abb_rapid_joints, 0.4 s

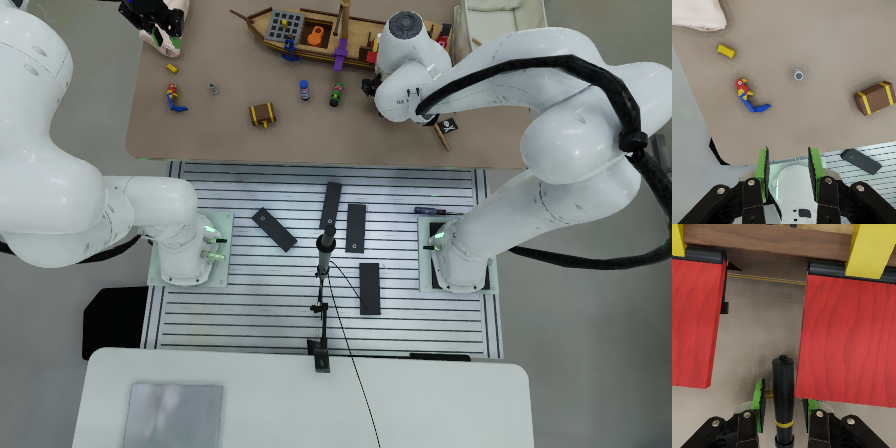R joints 38 -7 -5 -148 -11 147 46, 395 -157 31, 18 0 -98, -3 -100 -1, 36. L joints 1 -30 -4 -133 -2 101 8, 388 380 252, 0 0 -100, -17 -99 0, 38. Camera -240 -26 1003, 25 0 -97, 3 -100 1
T_ROB_R: MoveAbsJ [37.8,-7.1,-4.6,-148.0,-11.0,147.5,46.1], vmax, fine, tool0;
T_ROB_R: g_MoveTo 36.2;
T_ROB_L: MoveAbsJ [1.3,-30.3,-4.2,-132.7,-2.4,101.3,7.8], vmax, fine, tool0;
T_ROB_L: g_MoveTo 38.4;

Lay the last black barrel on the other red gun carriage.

T_ROB_R: MoveAbsJ [38.3,-17.6,-4.3,-140.2,-8.5,128.9,43.0], vmax, fine, tool0;
T_ROB_R: g_MoveTo 0.2;
